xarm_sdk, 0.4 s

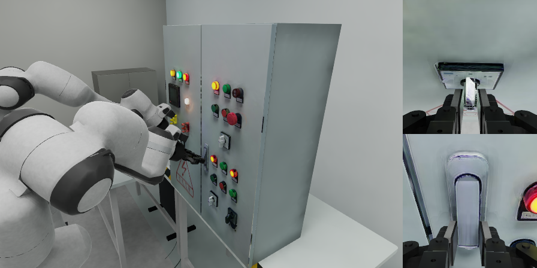R 583 -28 345, 86 1 -51, 0 -100 -1, 19. L 586 187 336, 61 -2 -79, 1 -100 3, 13. Camera 106 -818 835, 48 79 -38, 85 -52 0
right.set_servo_cartesian([582.9, -28.1, 344.9, -179.0, -59.4, -0.7])
right.set_gripper_position(188)
left.set_servo_cartesian([585.7, 187.3, 335.9, 177.6, -37.3, 2.2])
left.set_gripper_position(127)

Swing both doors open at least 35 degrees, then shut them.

right.set_servo_cartesian([583.3, -28.0, 344.7, -179.6, -59.8, -0.3])
right.set_gripper_position(45)
left.set_gripper_position(56)
